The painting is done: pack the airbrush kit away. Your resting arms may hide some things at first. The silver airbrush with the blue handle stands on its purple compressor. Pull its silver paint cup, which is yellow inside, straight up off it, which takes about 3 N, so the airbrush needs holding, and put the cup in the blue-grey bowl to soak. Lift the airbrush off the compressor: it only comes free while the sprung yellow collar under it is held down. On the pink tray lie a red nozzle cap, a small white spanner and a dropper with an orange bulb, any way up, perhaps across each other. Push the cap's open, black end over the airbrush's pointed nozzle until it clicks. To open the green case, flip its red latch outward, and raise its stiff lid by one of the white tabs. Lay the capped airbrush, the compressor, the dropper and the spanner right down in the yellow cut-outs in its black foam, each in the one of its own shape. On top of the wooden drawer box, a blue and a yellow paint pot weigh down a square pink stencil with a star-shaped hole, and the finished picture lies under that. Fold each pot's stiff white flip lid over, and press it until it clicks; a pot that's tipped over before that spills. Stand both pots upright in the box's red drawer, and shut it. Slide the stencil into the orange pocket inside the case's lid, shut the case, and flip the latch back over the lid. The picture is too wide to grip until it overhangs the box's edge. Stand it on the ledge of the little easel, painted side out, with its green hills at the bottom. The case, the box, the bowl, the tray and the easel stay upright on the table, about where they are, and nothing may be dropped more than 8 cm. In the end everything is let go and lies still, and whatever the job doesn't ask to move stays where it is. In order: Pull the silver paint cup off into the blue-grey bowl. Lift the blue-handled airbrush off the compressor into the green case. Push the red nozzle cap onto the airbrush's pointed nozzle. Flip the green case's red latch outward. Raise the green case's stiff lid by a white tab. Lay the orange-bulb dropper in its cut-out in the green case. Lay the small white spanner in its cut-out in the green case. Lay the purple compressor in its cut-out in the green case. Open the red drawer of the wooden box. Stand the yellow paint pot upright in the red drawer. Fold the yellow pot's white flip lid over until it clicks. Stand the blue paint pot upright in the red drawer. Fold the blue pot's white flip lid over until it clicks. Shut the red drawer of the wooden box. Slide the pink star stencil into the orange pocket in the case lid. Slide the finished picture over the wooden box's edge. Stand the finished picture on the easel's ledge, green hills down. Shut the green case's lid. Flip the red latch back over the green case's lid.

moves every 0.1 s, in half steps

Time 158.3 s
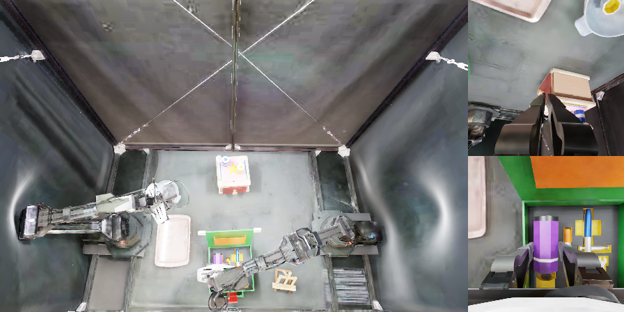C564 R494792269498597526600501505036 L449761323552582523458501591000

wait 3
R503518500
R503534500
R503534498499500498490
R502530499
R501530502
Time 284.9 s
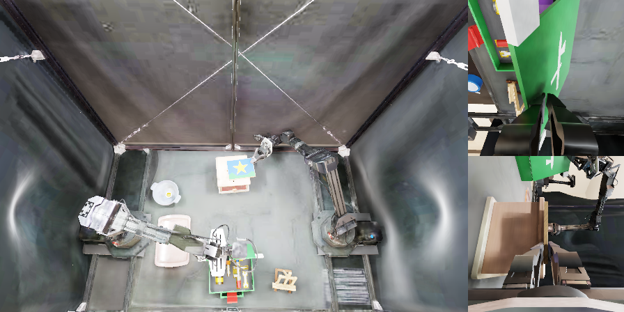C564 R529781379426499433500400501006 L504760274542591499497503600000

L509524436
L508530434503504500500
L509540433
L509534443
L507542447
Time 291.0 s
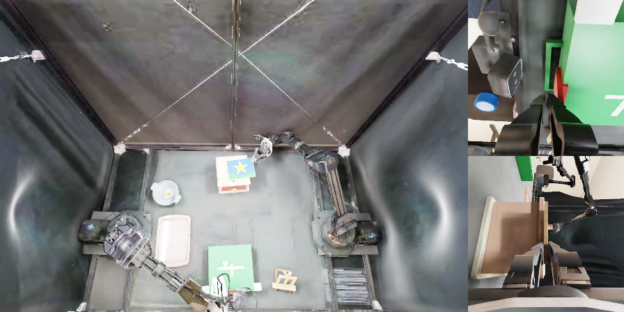C564 R529781379426499433500400501006 L506792238541591500493503600000

L506498511
L506498511
L506500511
L506500511
R509480498 L504472499
R518460501 L503442490
R528450494498504497495 L482430499502498499500
R534452489495508494495 L458432504
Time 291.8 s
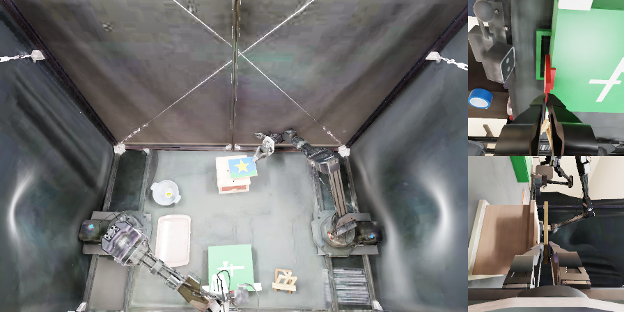C564 R531775378426499433500400501006 L505784242541591504489501599000

R536462488495510494495 L441442495499504498500
R525474481496514491495 L429456496
R516480475494516489495 L422466499498506501500
R511484469494516489495 L416468498498506501500
R510484460496522485495 L417470500497506500500
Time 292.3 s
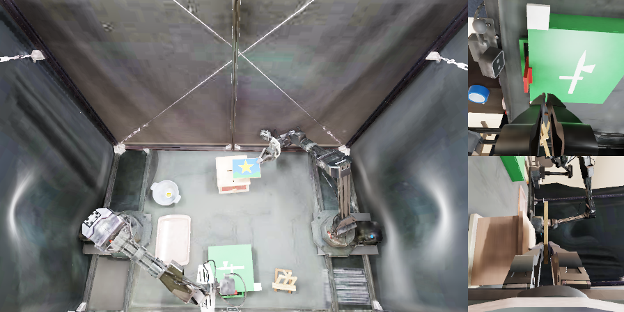C564 R535770374420502440494400504006 L495774249541591504488500599000

R511482454498526484495 L417472500497508500500
R512480446502530483495 L442484489497508500500
R511480439505530484495 L465500477498506501500
R511482432512528483495 L480510470500506503500
R512484426515528484495 L483510468500506503500
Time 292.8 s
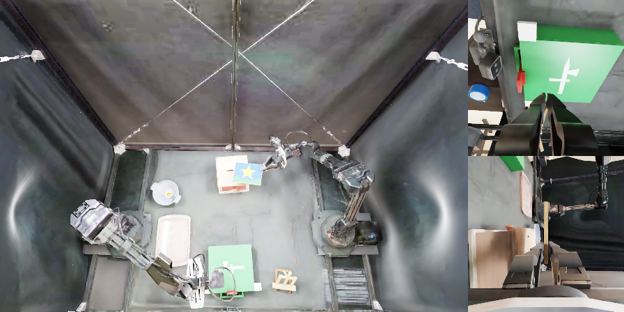C564 R537764362409516461482402502006 L486769253542591504488501599000

R511484422518524484495 L485512466500508503500
R511486422522524486495 L485510466498508501500
R512488423524522489495 L488510471498506501500
R512490423526518491495 L494510485
R512490423527516492495 L498508494
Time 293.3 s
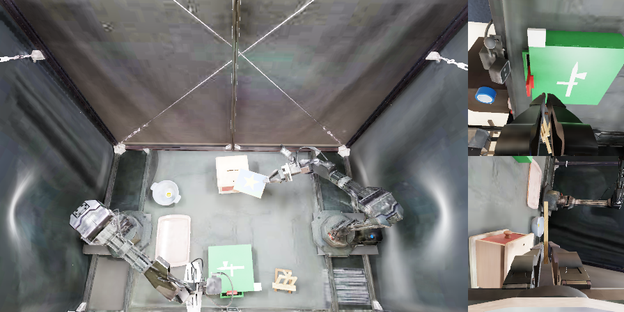C564 R540757346406528482474404486006 L484769249542591502492502600000

R512492420528514494495 L498506497
R512492420528512497495
R512492420527508499495
R509504446519506498495
R508504444517502499495
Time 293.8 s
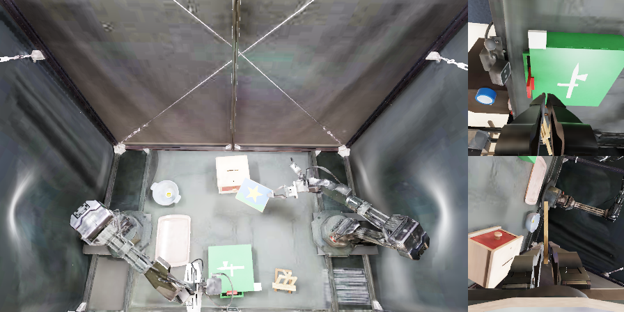C564 R542751330404528496475409466006 L484770249542591502492502600000

R510504440517502499495
R508504441514498499495
R506506442511496502495
R507510450508498501495
R505510454507496500495
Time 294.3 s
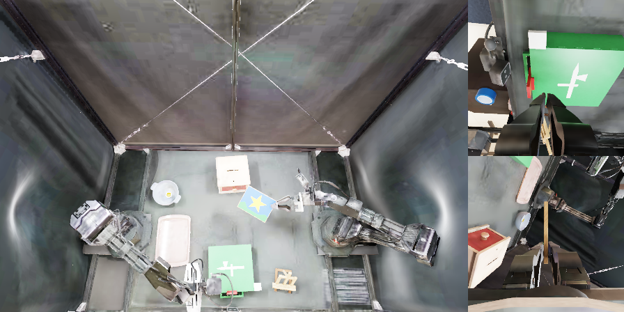C564 R544746317402522499481413455006 L484770249542591502492502600000

R503516468505496496495
R502520476504498495495
R500520480502498493495
R499522478502496493495
R498522481500496493495
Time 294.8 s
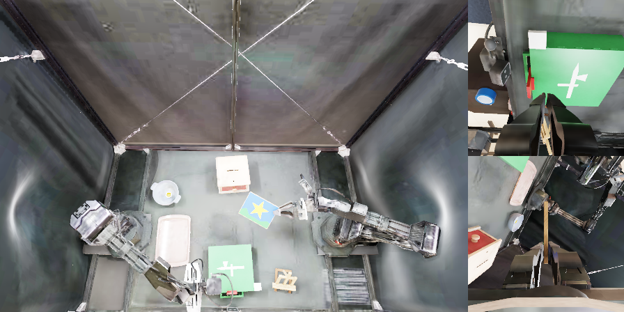C564 R546743311402519498485414451006 L484770249542591502492502600000

R498526484500498493495
R496526485500498493495
R496524485501498492495
R496526485501498492495
R496528491501498492495
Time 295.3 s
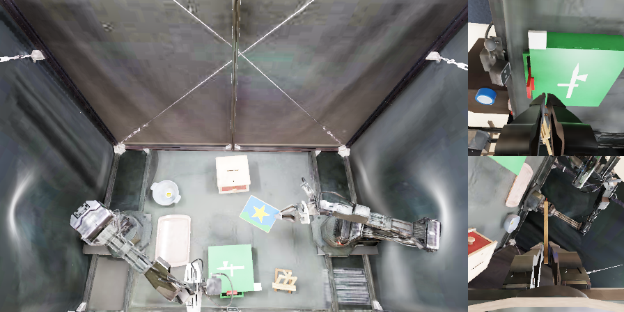C564 R546742308401517497487415450006 L484770249542591502492502600000

R495530496500498490495
R494530502500500490495
R494530502500500490495
R492530503500500490495
R494530502500498490495
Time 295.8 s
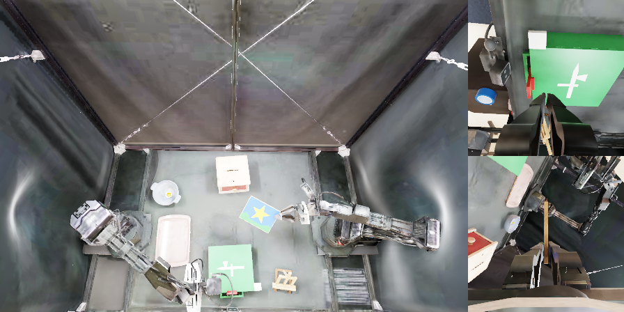C564 R546743308402518496486415449006 L484770249542591502492502600000

R496524501501498492495
R497516502
R498508504
R500504503
hold
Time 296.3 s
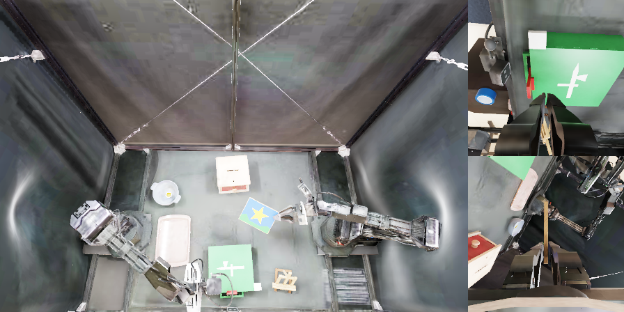C564 R546745308402521496484416449006 L484770249542591502492502600000

hold
hold
hold
R503490475500496503495
R508482448503492508495
R510474427504486509495
